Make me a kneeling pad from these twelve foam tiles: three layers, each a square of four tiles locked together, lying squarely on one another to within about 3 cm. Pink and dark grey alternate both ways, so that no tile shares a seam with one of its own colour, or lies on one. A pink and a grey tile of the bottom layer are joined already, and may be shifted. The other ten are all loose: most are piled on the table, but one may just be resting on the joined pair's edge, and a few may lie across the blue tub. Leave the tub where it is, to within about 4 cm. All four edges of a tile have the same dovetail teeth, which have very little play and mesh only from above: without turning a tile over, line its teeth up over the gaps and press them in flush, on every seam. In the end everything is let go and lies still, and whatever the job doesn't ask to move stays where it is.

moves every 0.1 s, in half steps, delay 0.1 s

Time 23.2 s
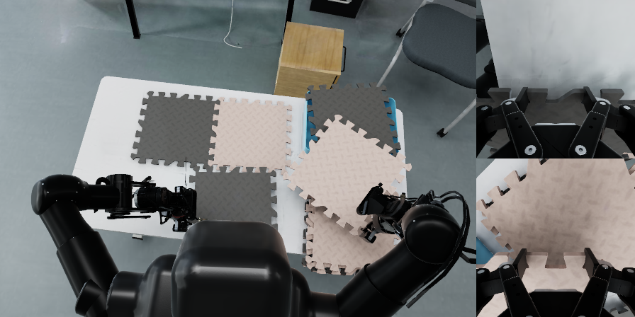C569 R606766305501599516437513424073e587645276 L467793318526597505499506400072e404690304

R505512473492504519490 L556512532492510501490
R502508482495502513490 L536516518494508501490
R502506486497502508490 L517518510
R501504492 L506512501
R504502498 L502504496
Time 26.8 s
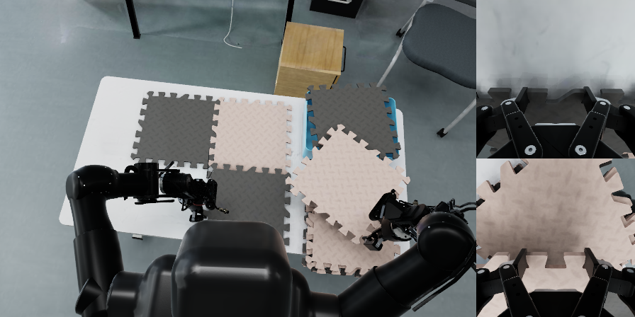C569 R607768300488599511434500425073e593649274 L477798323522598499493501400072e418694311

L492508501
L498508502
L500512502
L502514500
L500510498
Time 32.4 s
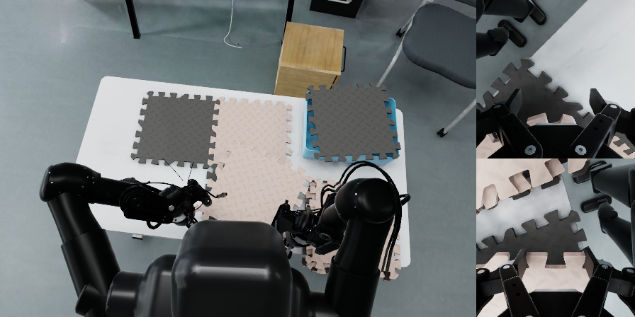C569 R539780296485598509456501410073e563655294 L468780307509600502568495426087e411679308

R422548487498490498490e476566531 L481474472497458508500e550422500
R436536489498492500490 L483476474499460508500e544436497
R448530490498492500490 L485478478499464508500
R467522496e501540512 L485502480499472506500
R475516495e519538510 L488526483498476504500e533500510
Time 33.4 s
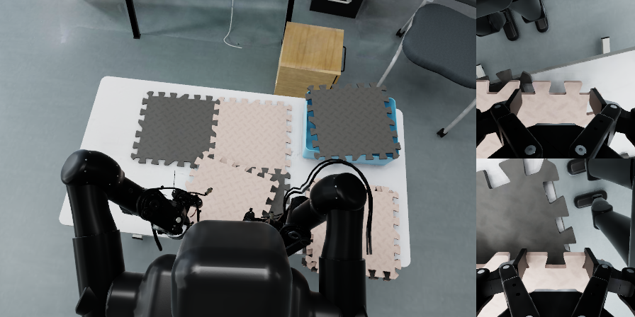C569 R520791294485599507464501407073e557672301 L462784298500600500594500466087e428669311

hold
hold
hold
hold
hold
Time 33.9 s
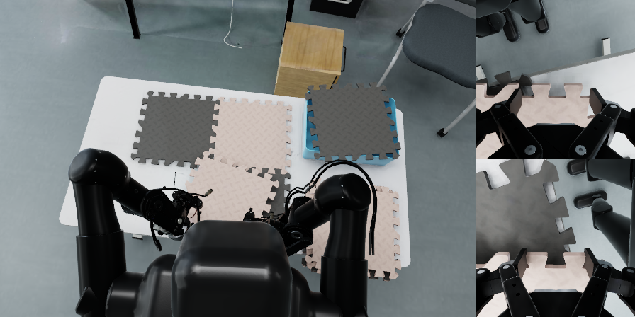C569 R520791293485599507463500407073e560674302 L462785298500600500594500465087e431668312

hold
hold
hold
hold
L498514500498502498500
L494526501
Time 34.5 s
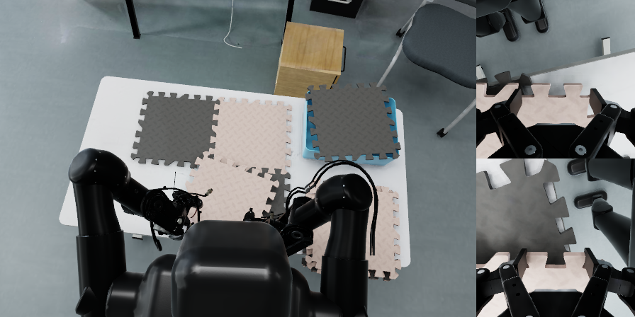C569 R520791294485599507464501407073e560674302 L462785298500600500594500465087e432668312

L494528499e531508504
L498524496e541502503
L498516502
L500512500
L500508498
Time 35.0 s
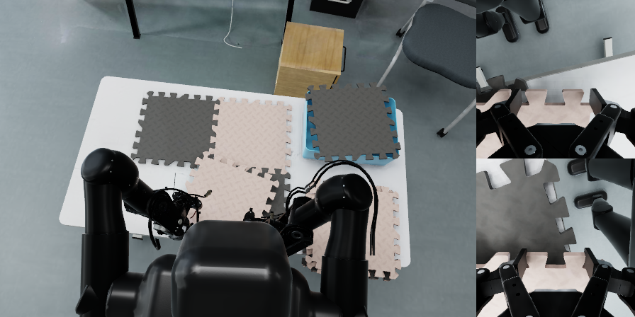C569 R520791294485599507464501407073e560674302 L462791299501600500593499464087e436670313

L500506498e516500500
L500504498500500500472e518496500
L500500500500502502472
L500500500500500500483
L500500500500500500487
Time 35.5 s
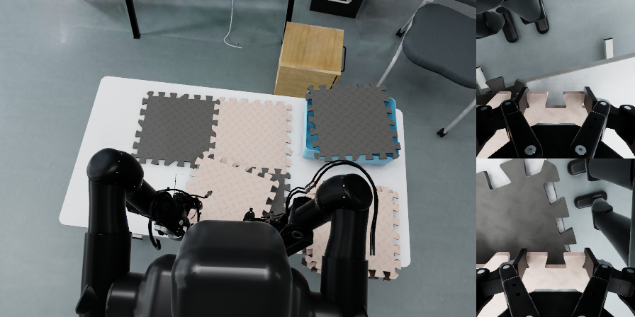C569 R520791294485599507464501407073e560674302 L462792298501600499593499464073e439671313

L500500500500500500488
L500500500500500500488
hold
R500500500500498500514
R500500500500498500514
R500500500500500500510
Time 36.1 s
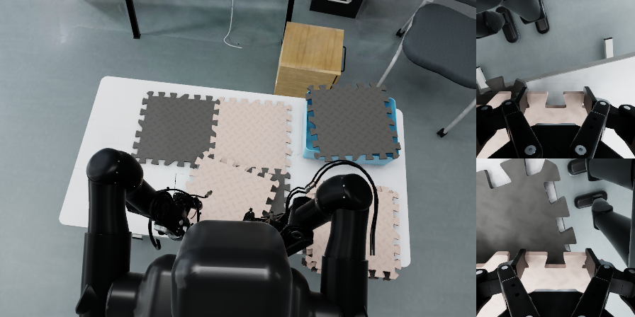C569 R520791294484599507464501407079e560674302 L462792298501600499593499464072e439671313

hold
hold
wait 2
R500494500
R500486500
R500466500
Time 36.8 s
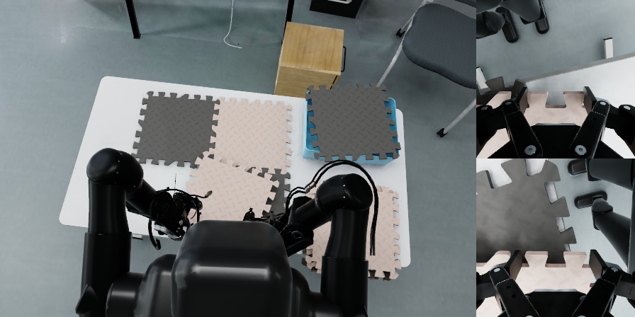C569 R520791294485599507464501407085e561673301 L462792298501600499593499464072e439671313

R498450500e529466488
R512464513502504502500e541478489 L486500498500498500490
R525484523502510504500 L469502496500494500490
R550492534504516503500 L449502494500490500490
R564490545507522505500 L434504490498486500490
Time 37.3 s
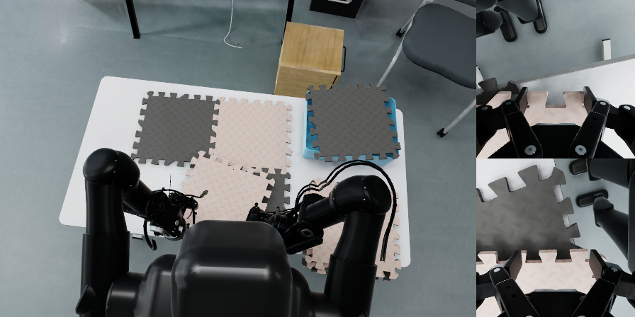C569 R525783297484598509460501408085e569667298 L457792298501600500594499467072e436670312

R586486558507528505500 L414504486498482502490
R597482569509532507500 L402506486500480500490
R606482580511536507500 L397506484500478500490
R610482579509538507500 L400506486498478500490
R612480581511538507500 L416504488498480500490
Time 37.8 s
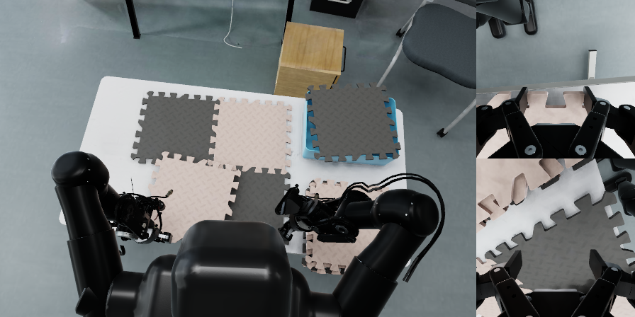C569 R548780312482597519438504422085e587663289 L434793296501600500598500481072e420670310

R610480581511536507500 L424504491500482502490
R610482579511536507500 L445514493500488500490
R612482579511536505500e542512463 L459522495500492500490
R612482575511534505500e535518472 L479524496
R612482577511534507500 L492522497
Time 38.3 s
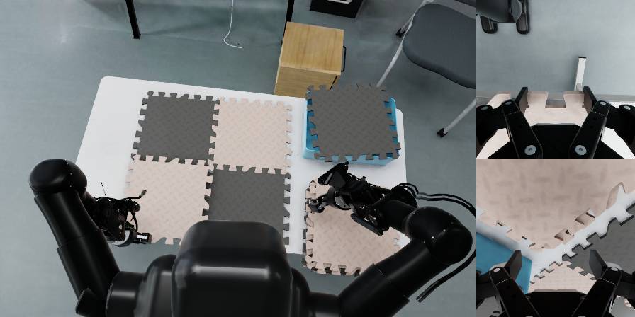C569 R576775332485593533416505446085e600664279 L420796294500600500600500492072e410671306

R612484575509536507500 L502512498
R612484575509536507500 L502504500
R607486572509534505500
R605490570508532503500
R588498560508526503500
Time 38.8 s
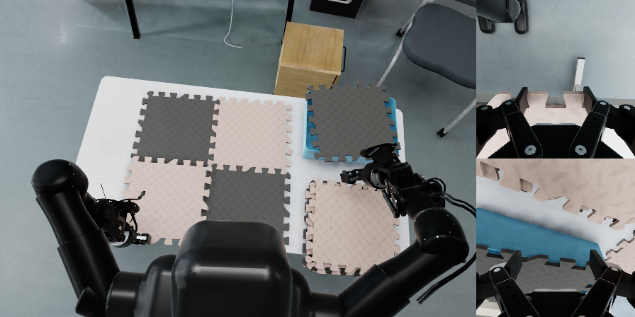C569 R604770352491589544403503475085e602670279 L419798294500600500600500493072e410673307

R579502551506522503500
R561508539504518503500
R550512534504516502500
R526518519502510502500
R511522509
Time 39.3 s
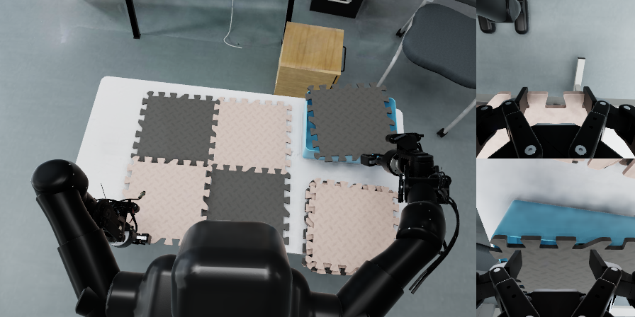C569 R621771363497587550400500493085e600681284 L419799294500600500600500493072e410673307

R502514502
R500506500
hold
hold
L502490498496500500490
L502482496492498501490
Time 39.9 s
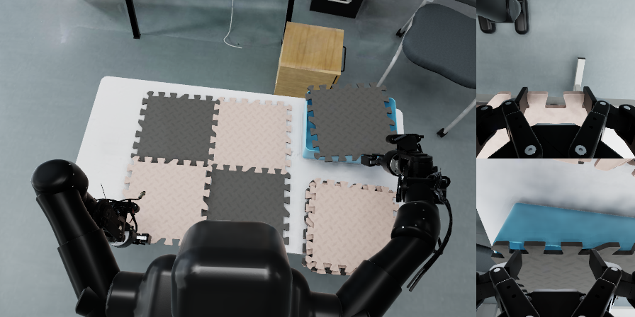C569 R622774364497587550400500494085e600684285 L419798294500600499600500493072e410673307

L502488500
L500500502
hold
hold
hold
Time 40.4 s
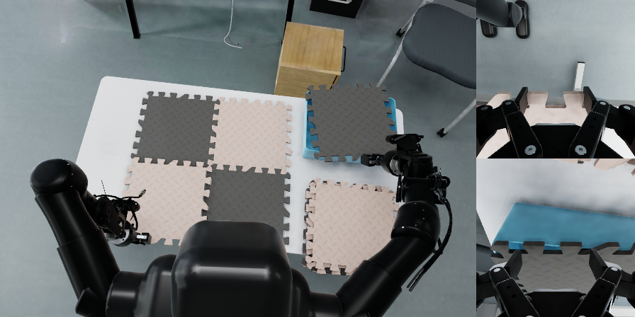C569 R622774364497587550400500494085e600684285 L419797293500600496600500493072e411671306

hold
L500502500500500500504
L500506500
L500506502
hold
L502502502500500500490
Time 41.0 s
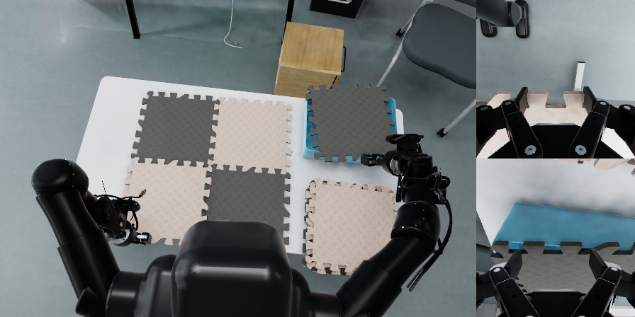C569 R622774364497587550400500494085e599684285 L419798294500600496600500494072e411672307

L504504502
L502506498500500500504
L499506492
L495506493498502500490
L495504495
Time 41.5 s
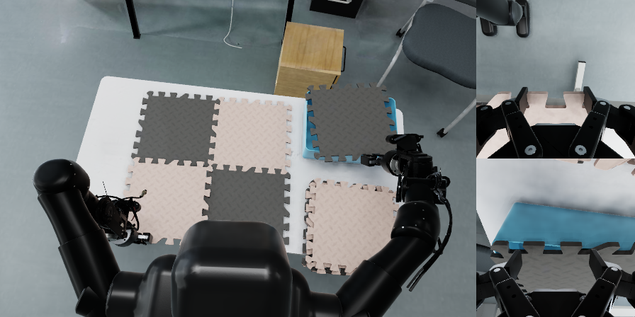C569 R622774364497587550400500494085e599684285 L420799294500600497600500494072e411673307

L494504499500500500504
L492506499
L494506503
L497504506500500502490
L500504504
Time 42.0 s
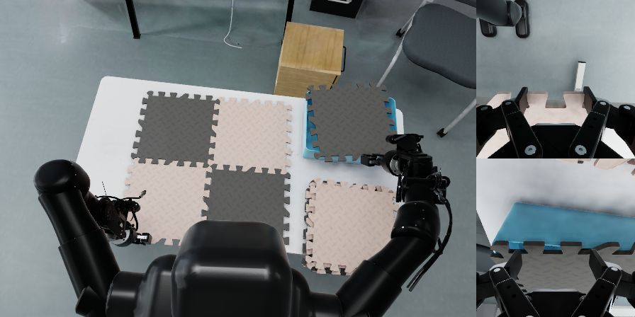C569 R622774364497587550400500494085e599684285 L419800294500600497600500493072e411675307

L504506500500500500504
L502510496
L499514494498500500490
L499510494
L500504496500500500504
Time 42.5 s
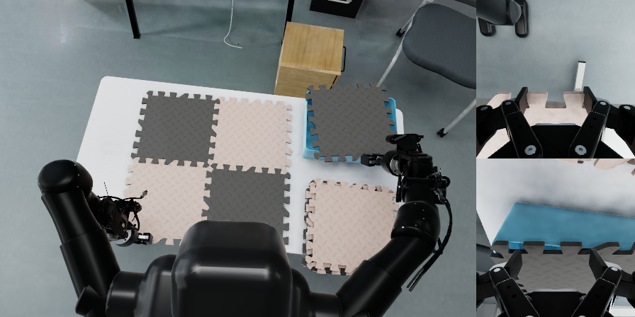C569 R622774364497587550400500494085e599684285 L419802294500600497600500493072e411677308

L500500496500500500514
L500500496498500500512
L500500496498500500508
hold
hold
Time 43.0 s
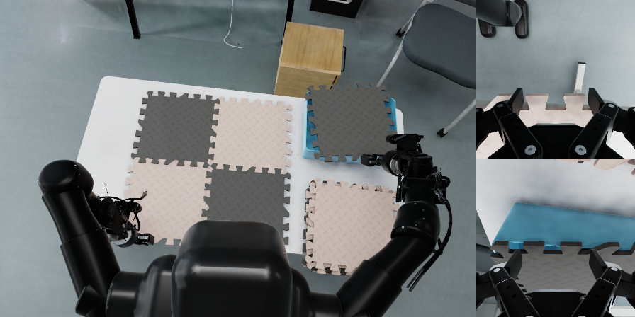C569 R622774364497587550400500494085e599684285 L419802294500600496600500494084e411676308

hold
L500482500
L500466502
L494446519506508499500
L492434535512514499500
L490422554516518496500
L490414566520524496500
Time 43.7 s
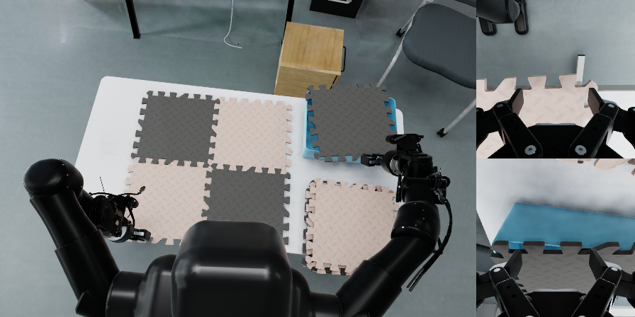C569 R622774364497587550400500494085e599684285 L418791298501600501599499486084e410665304

L488418566520522496500
L491428558516520496500
L492442547514516498500
L491452541514512498500
L493482525508506499500
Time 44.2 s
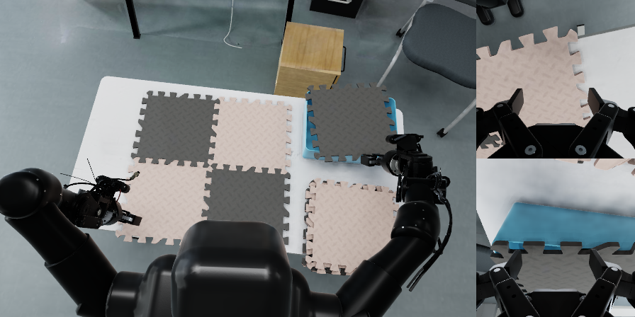C569 R622774364497587550400500494085e599684285 L416773312505599514594499467084e410648293

L496506515
L498510504
L498504500
hold
hold
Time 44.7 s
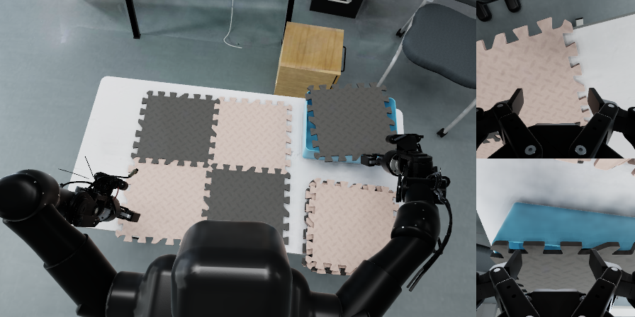C569 R622774364497587550400500494085e599685285 L415773314506599516594500466084e410647292

R502508502
R505516505
R502516502
R500514500
R500508500
R498506500
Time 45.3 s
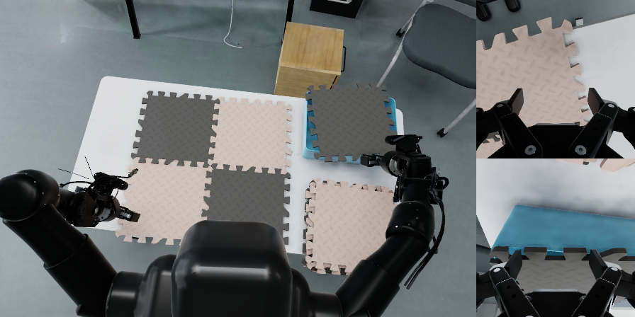C569 R622776364497587550400500494085e598688286 L415773314506599516594500466084e410647292

R498502500500498500476
R498500500500498500476
R500500498500500500484
R502500498500500500488
R502502498498500500489
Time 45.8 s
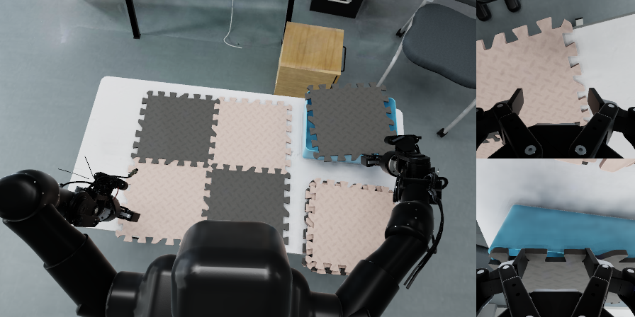C569 R622777365497586550400500493073e598688286 L415773314506599516594500466084e410647292

R502500498498500500489
R500500500
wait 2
R500484500
R500468500
R500444502
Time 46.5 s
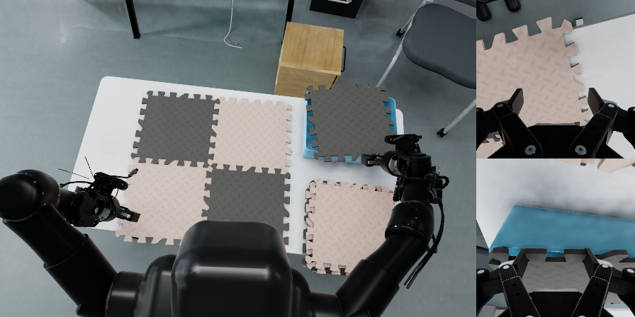C569 R622775364496587549400500493073e598687286 L415773314506599516594500466084e410647292

R502430502
R489440509
R478456515
R448478522502502500490
R431488530
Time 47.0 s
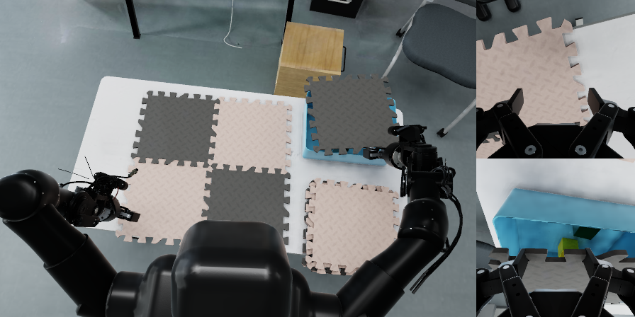C569 R618763366497587549400501494073e599676285 L415773314506599516594500466084e410647292

R397496532500502502490
R383496536500504502490
R368496528500502502490
R367496520500502502490
R364498508500502502490e472494519
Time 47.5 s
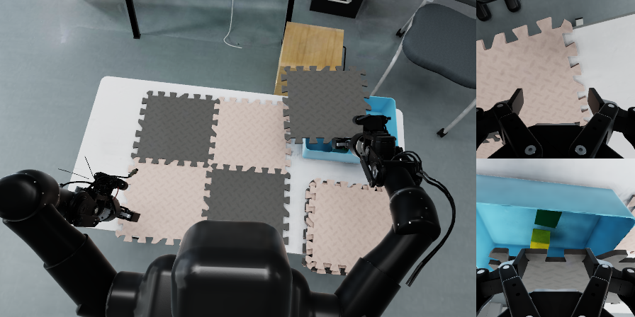C569 R592762373500587550400501499073e592672289 L415773314506599516594500466084e410647292

R365498500500504502490e468496520
R366498488
R369496481500502500490
R370496471
R369498463500502500490
